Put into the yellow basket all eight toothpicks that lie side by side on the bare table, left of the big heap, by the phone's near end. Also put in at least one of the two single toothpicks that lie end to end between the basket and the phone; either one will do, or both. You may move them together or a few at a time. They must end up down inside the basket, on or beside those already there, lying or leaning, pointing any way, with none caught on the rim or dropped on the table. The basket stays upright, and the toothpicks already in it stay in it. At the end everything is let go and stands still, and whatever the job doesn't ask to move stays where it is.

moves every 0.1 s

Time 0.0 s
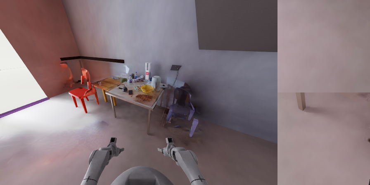C530 R562717348501587550600498501119e552611230 L447716348499587549600502498119e437611230 E500530

R500496500500497499460 B500500501 E500501
R500492500500494498460
R501484499499488495460
R503478499498483493460
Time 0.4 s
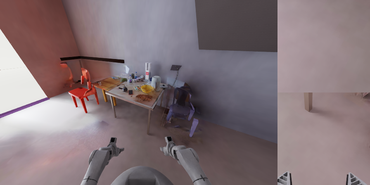C530 R561712348498587549599495514053e559611229 L447716348499587549600502498119e437611230 E500530

R506469500498477490460
R508461502498473488474
R510454504498468486489
R512450506499466484500
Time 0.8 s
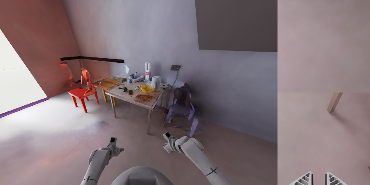C530 R559697347491590544583483554014e583608233 L447716348499587549600502498119e437611230 E500530

R515447508500465484500
R516446509500465484500
R515445510500465484500
R514443513500465484500
